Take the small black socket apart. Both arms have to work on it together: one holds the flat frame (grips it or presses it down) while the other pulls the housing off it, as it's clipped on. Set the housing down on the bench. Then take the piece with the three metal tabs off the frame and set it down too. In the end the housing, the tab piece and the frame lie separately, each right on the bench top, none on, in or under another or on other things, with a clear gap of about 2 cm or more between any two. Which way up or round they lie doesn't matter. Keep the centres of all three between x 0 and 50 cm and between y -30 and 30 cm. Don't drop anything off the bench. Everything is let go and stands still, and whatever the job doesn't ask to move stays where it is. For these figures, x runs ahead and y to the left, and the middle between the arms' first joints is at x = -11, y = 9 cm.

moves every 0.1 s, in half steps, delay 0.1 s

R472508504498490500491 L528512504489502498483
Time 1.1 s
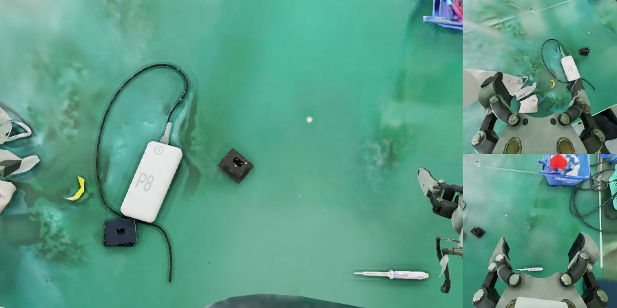C573 R582709306504558581600499496121e569704184 L411703316546555569583500444121e406691202

R442518507498480498491 L554524510477504499483
R448518508498482498494 L554518510482506500489e458478514
R448520508496482499488 L552518511482506500479e455474516
R436522508496480499489 L557530506476506501480
R428524510496478499493 L566532510475506499487
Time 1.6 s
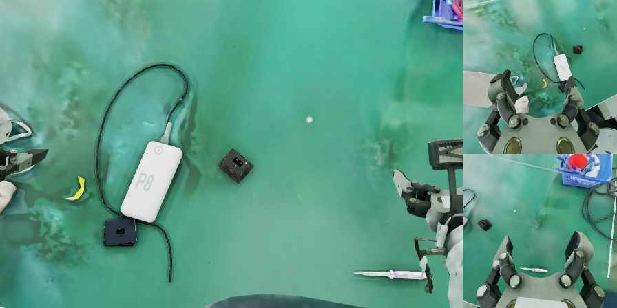C573 R570713308493560579599498511106e570704185 L422708318548566558582489444093e399687207

R430524510496476499489 L566530512475506499479e467480546
R431524512496476499490 L566528512475506499481e461472552
R431524512498478498494 L564532510475506499488
R430526510498478498489 L564534510475506499480
R432528509496478499490 L566532512475506499482e486480567
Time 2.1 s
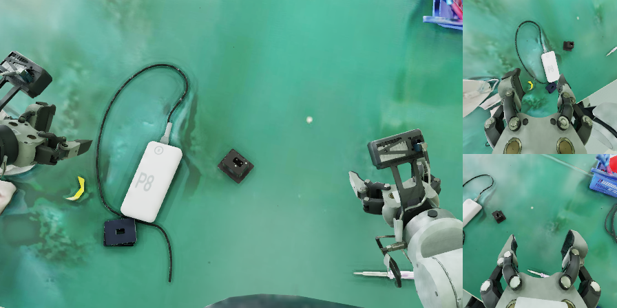C573 R553720310478563574595497531091e570705189 L438717321551577539580475445064e394684220

R433528511496478499494 L567530514477506497488e485474571
R459516507498486500500 L534520507486504501500
R461516507498486500491 L536520506486504501483
R447524510498482498492 L549530509480504501483e511490559
R434530509496480499495 L566536512477504497490e517488568
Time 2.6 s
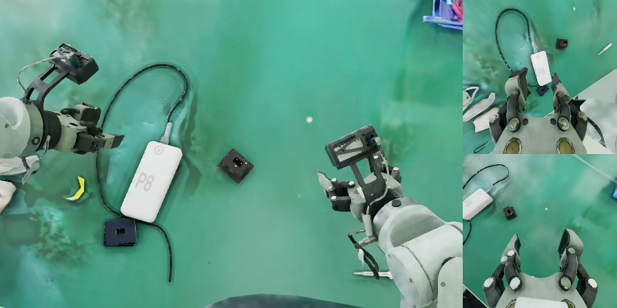C573 R539726312467566568589497546078e569705194 L451724323552582523578465448040e394681234

R458518505498488498500 L539522508485504499500
R461520507498488500493 L539522508485504499485
R449528510498484498493 L551532509479504499485e531494555
R439534510496480499495 L566538510477504499491e539490565
R459520507498486500500 L539524508486502501500
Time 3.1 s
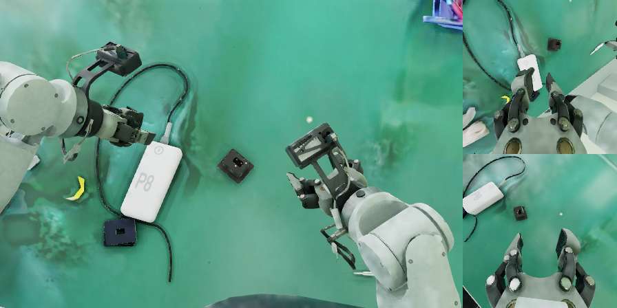C573 R526733314458568561581498558069e568704199 L464732324554584506576455453020e400680247

R463520508498490500495 L540526505485502499490
R453528509498486498500 L549536507481502498490
R452530507498484498500 L555536506481504498494e544488551
R455530508498486498500 L551536507484504500500e545480553
R455532510498486498500 L545542510482504502500
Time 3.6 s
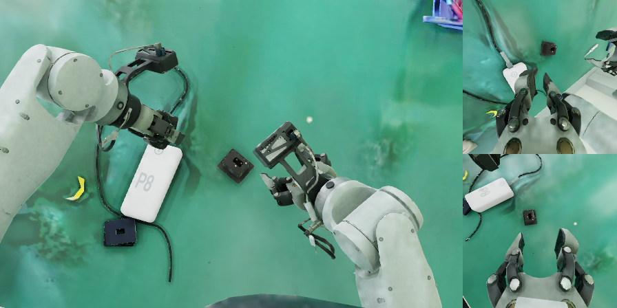C573 R515740316452569554574499568064e566704206 L476740326555583492574447459010e411679258

R468520505498492500500 L534526505488502501500
R477518505500494500500 L530520504492502500500
R473522506500492500500 L528526504489502498500
R478518503498492498500 L523520501492502500500e527482527
R482514504 L519514502494500499490e520480524
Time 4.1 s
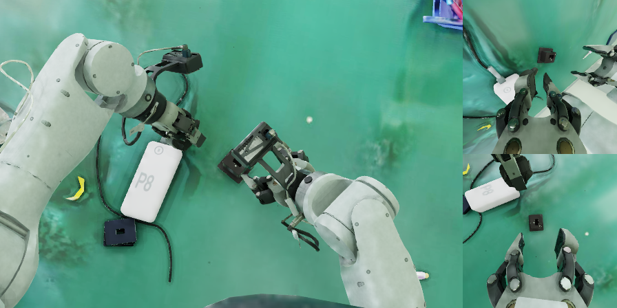C573 R508746317448570549568499573064e564703210 L484748327555581482573442463010e423677267

R482514504500494500500 L513518503494500501490
R482514502 L515516501
R488510503 L515512503496502501500
R488510503500496498500 L511512502
R488510503 L513510501496500501500
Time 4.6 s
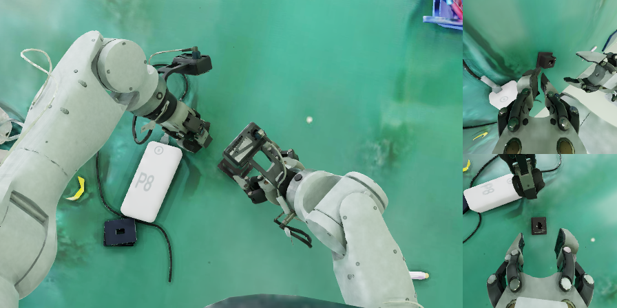C573 R504749318446570547565499576064e562702213 L488752327555581478573441466000e429674271

R493504504 L506508501
R492504502 L506506501498500500500
R492506502500498500500 L508508500498502500500e522484516
R490508502 L511510502498502498500e531480518
R492506502500496500500 L505508503
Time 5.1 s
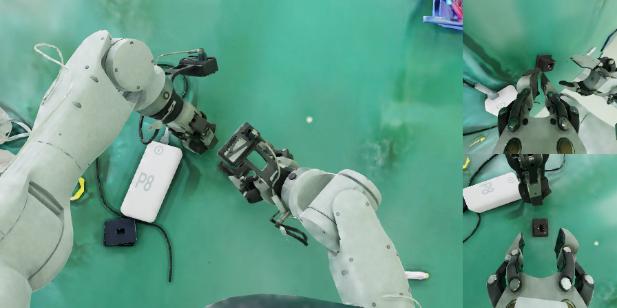C573 R502751318446571546564499577064e562702214 L490754327555580476573440467000e434672273

R496504501
hold
hold
hold
R491514506 L514520489
R484528512 L526540478
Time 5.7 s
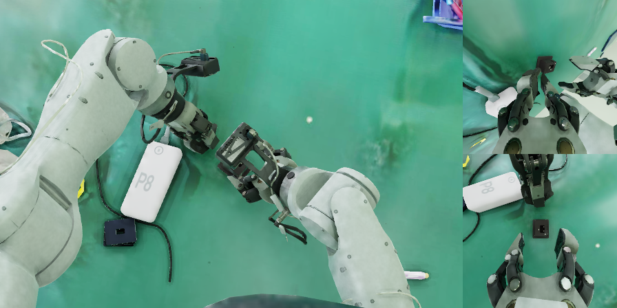C573 R502752319445570545563499578064e561701216 L491755328555580476573440467000e438670275

R482536512498500500495 L524548470
R482536512498500500495 L519542475
R490520509 L509524486
R493516504 L503514495e540486505
R495518505 L500516500e543484507
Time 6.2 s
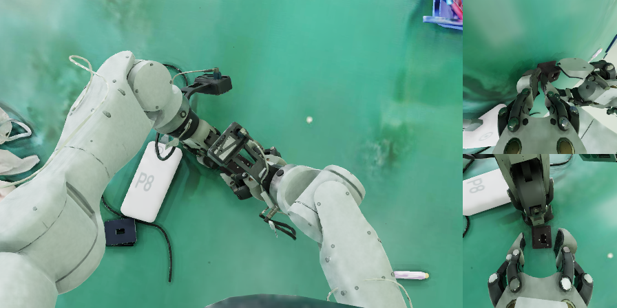C573 R498759321445571544563500578060e559700220 L495763323555580476572440467000e444672274

R497516503500500498460 L504510499
R498504502500500498460
R498498500500500500460 L498504498
R498500498500500500469 L498504498
R498500498500500502469 L498502498
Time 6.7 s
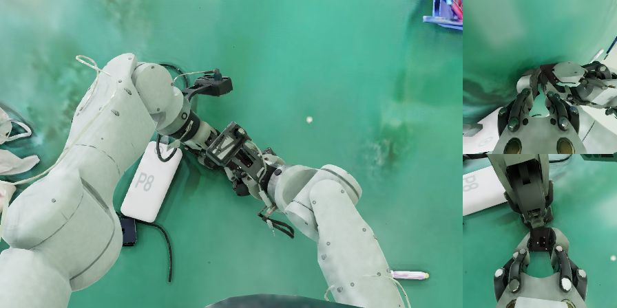C573 R498761322445571544563500578032e558699221 L496765323555580476573440467000e449670274

R498500498500500502469 L498502498
R498496498
R496492501
R496488501
R496484501
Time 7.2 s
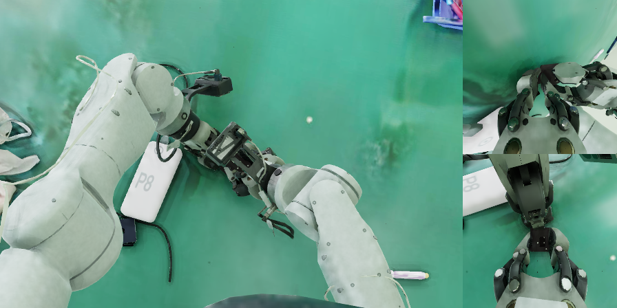C573 R498761322446571544563500578032e558699221 L496765323555580476573440467000e449670274

R497480503
R497480503
R497482503
R498484502
R498484500 L500500500
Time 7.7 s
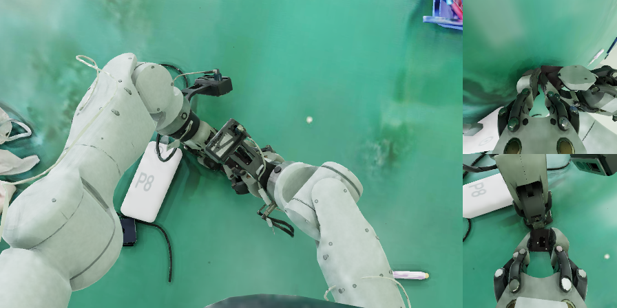C573 R497757322445571544563500578032e558699220 L496765323555580476573440467000e449669274

R500486500 L500498500
R502492500 L502494502
R502496500 L502494502
L503494503
L503496503
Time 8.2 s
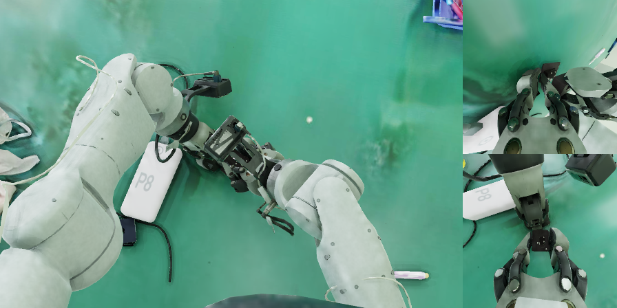C573 R497754322445570545563500578032e558700220 L495765322554580475573440467000e449669274

L503496503
L503496503
L503496503
L500496502
L500498502
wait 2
R517500521 L491472504500500502514
R534500540 L481444506502500502507
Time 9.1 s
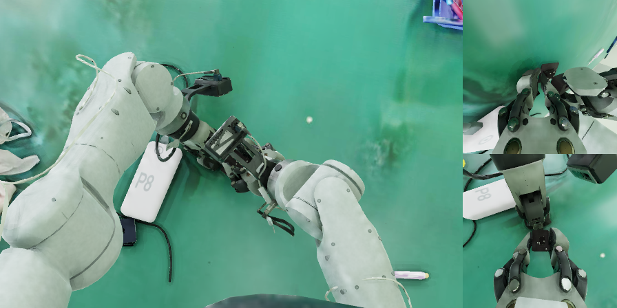C573 R497755322445571544563500578032e558699220 L495764323555580475573440467001e450667275

R528496535 L489456507506496501505e368548468
R523494528 L469456501509496502522e295580446
R518496525 L464446496507496496523e224624423
R524496532 L460436495510498491515e192658398
R517496523 L484438493509502488500e207686382
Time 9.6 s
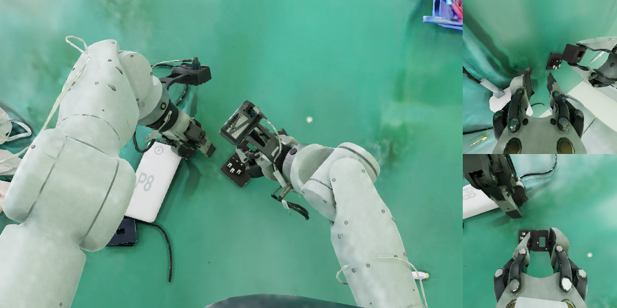C573 R504755329445571544563500578032e560697226 L484758326550584480577446467027e453650283

R515500519 L489426498513504487525e210710359
R515504519 L484416510519506485525e220728340
R517506523 L467406526526506488516e239736325
R512502516 L474412539528504488505e290742324
R507504513 L461400562535500490526e325730324
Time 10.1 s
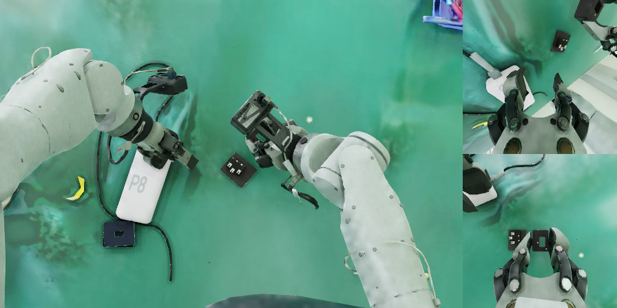C573 R507756333445571544563500578032e561694230 L476754319551583478576444467052e424642284

R505510511 L433394577539496493525e355706330
R509512510 L404394585540492497516e380674343
R504506507 L423420567528490498500e432656372
R501506506 L450452524514494497525e471644398
R499508506 L458470497508500500525e481640406
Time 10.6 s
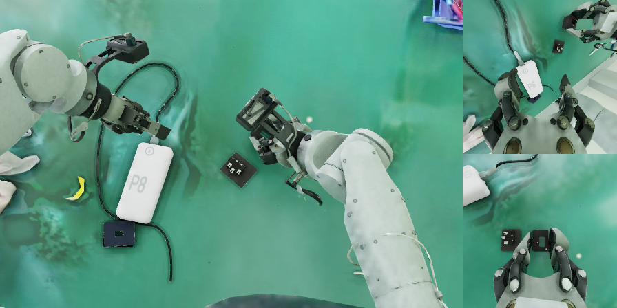C573 R509758335445570545563500577032e561692233 L463737329554584496575449457082e397647270

R501510504 L445468508509498502516e481636408
R501508504 L459474507509498502500e486640413
R499506504 L470478503509498502519e489642414
R498504502 L473482500509498502519e489642416
R498502502 L477484499509496502512e489642416
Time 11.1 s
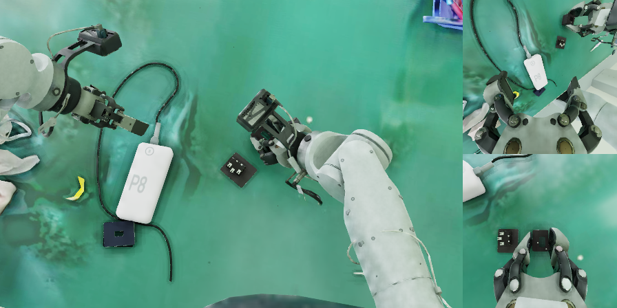C573 R510761336445570544563501578032e561691234 L453731330555584499574451455113e391643266

L483486498509496502500e490642418
R498500502 L487488497509496502500e490642420
R499500504 L488490494509496504500e490642420
L490490494509496504500e491640422
R500502502 L490488494509496504500e488638421
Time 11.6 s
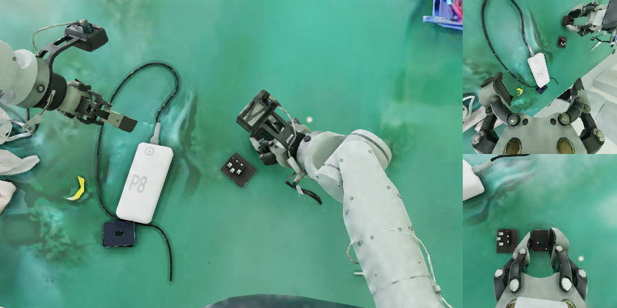C573 R509761336445571544563500578032e561691235 L449729331555583501574451454120e389642265

L488490494509494504500e488636421
L490490494509494504500e488636421
L494492493509494504500e491638422
L499494494509494504500e491640424
L499494494509494504500e491640424
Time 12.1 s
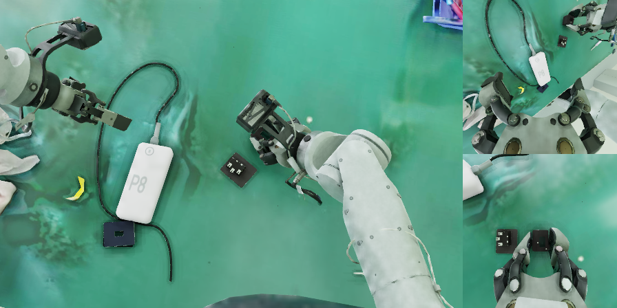C573 R510761336445570545563500578032e561691235 L447728332556583501574451453120e388641264

L499494494509494504500e491640424
L499494494509494504500e491640424
L499494494509494504500e491640424
L499494494509494504500e491640424
L499494494509494504500e491640426
L499494494509494504500e491640426
L499494494509494504500e491640426
L499494494509494504500e491640426
L499494494509494504500e491640426
L499494494509494504500e491640426
R500500500500500500516 L500500500500500500500
R500500500500500500516
R500500500500500500513
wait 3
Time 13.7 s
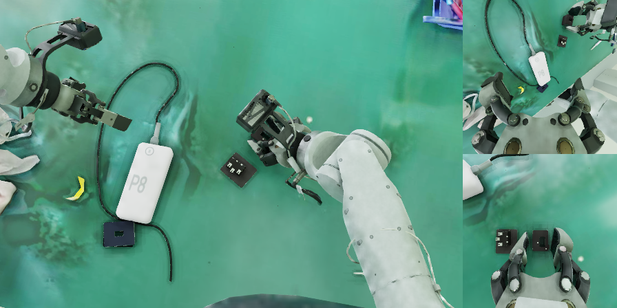C573 R510761336445570545563500578046e560691235 L447728331556583501574451453120e388641264

hold
R500472498491500488500
R499442496480500476500
R477440489480500476500
R470466474480500474500
R464492459480498476500
R463498463483498479500
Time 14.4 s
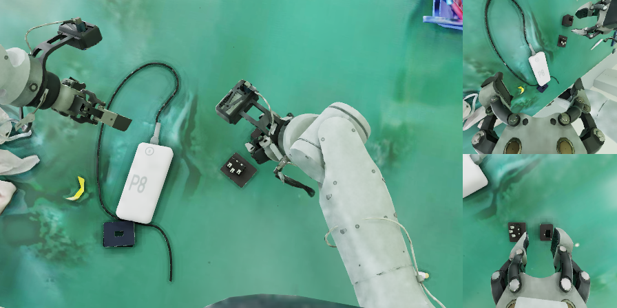C573 R508755331464588530563500577046e554689237 L447728331556583501574451453120e388641264

R476502477489500488500
R481502480492500492500
R488506476491500490500
R485504481494498491500e497492507
R488504484494498493500e502494508
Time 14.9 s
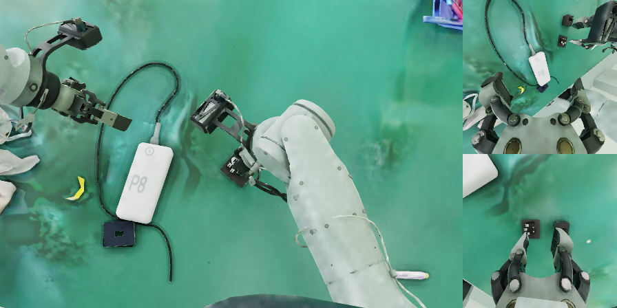C573 R503755324474594521563500577046e548687238 L447728331556583501574451453120e388641264

R497504488496498493500
R493504487495500497500
R491502490
R493504489497500497500
R493506487
